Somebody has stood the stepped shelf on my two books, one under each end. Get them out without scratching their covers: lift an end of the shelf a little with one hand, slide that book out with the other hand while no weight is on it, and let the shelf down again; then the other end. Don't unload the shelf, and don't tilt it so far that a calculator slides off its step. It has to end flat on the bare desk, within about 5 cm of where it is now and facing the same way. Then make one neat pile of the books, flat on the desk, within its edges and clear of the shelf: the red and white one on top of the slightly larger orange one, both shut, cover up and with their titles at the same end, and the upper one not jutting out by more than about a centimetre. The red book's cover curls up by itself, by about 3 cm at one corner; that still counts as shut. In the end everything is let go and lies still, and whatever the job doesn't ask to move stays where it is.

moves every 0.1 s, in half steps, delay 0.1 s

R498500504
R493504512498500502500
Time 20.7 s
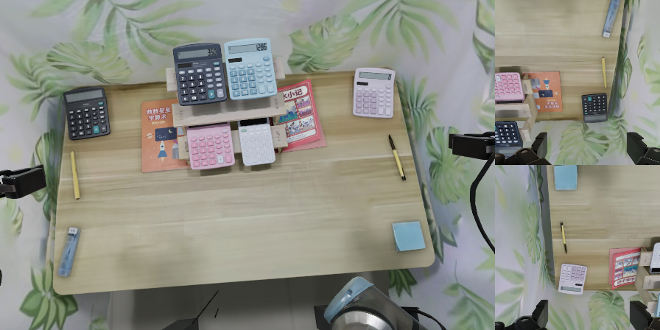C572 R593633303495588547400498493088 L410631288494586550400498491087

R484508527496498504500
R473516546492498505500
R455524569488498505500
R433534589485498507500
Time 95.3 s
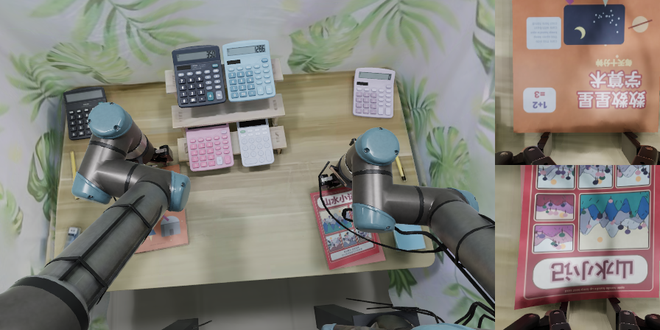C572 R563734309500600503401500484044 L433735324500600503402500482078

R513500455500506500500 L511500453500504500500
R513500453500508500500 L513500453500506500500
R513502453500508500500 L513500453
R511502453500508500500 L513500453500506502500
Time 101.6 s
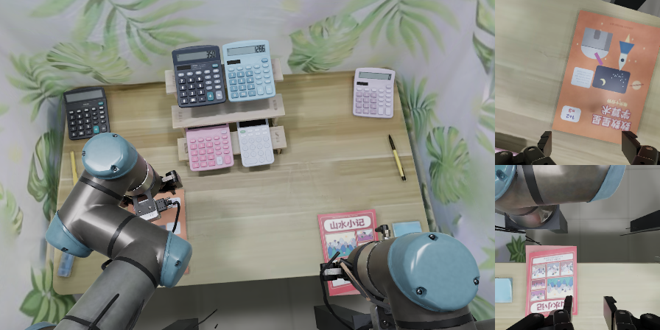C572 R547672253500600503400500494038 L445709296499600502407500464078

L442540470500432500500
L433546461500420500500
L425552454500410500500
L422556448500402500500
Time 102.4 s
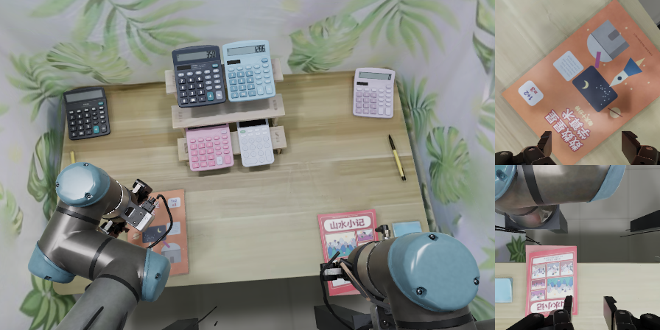C572 R547672253500600503400500494038 L429721286498600501450500413078

L430550437500406500500
L438544441500414500500
L448538448500424500500
L459530455500438500500
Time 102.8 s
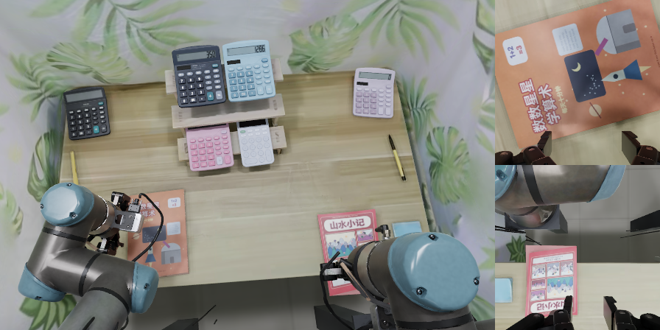C572 R547672253500600503400500494038 L421727279498600500488500401078

L470522468500454500500
L479514478500472500500
L489508487500484500500
L492504493500492500500
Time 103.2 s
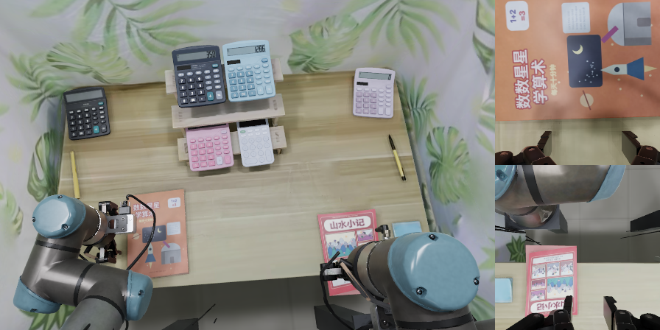C572 R547672253500600503400500494038 L417729275498600500509500400078

L496502496
hold
hold
hold
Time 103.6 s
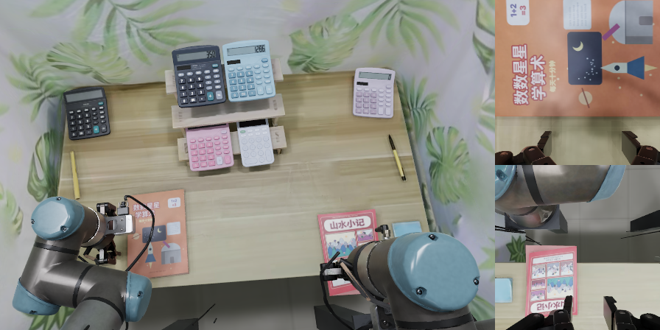C572 R547672253500600503400500494038 L416730274498600500511500401078

L502512502
L504524506
L504524506
L504530504
L506530502
L516524503
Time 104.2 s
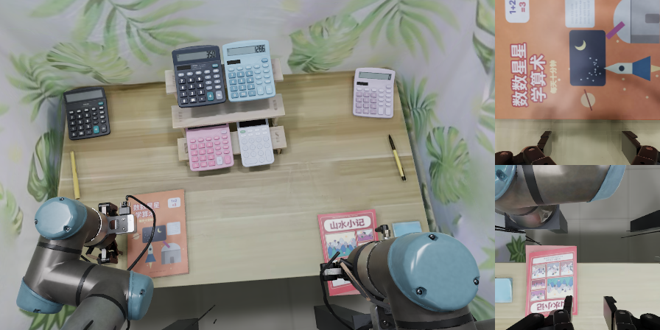C572 R547672253500600503400500494038 L416732275498600500511500401078

L528516504500502500500
L538510507500504500500
L544506507
L548504507500506500500
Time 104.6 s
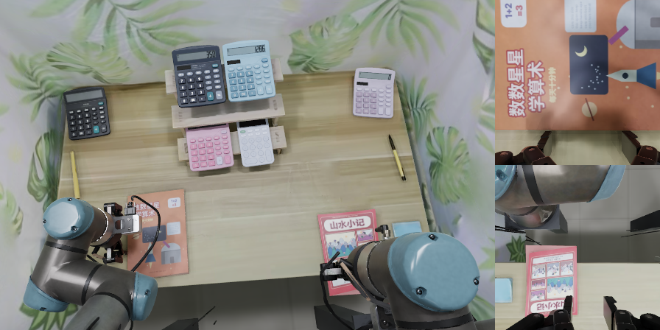C572 R547672253500600503400500494038 L419735275498600500511500401078

L548502507500506500500
L550502508498506500500
L542502507
L542502507498506500500
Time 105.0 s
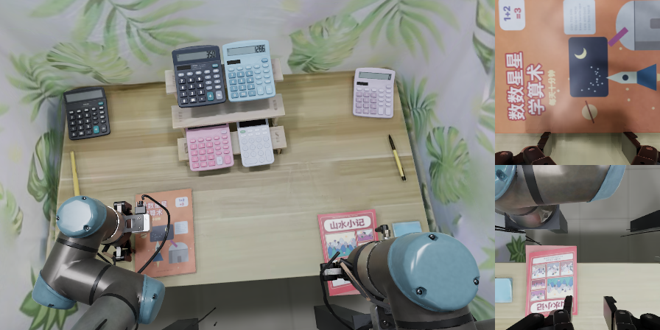C572 R547672253500600503400500494038 L424735276498600500509500400078

L544500507
L546500507500506500500
L548500507500506500500
L550500506500506500500
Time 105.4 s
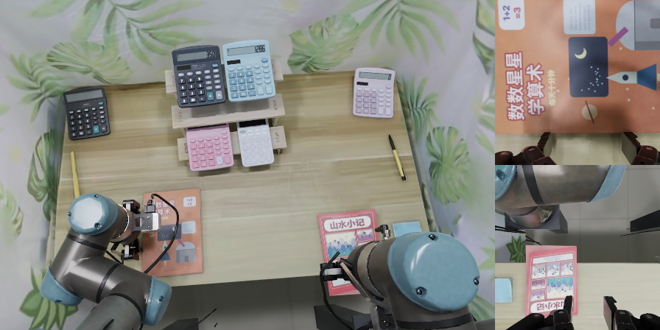C572 R547672253500600503400500494038 L429735277498600500507500400078

L552500508500506500500
L552500508500506500500
L544500507500506500500
L544500505
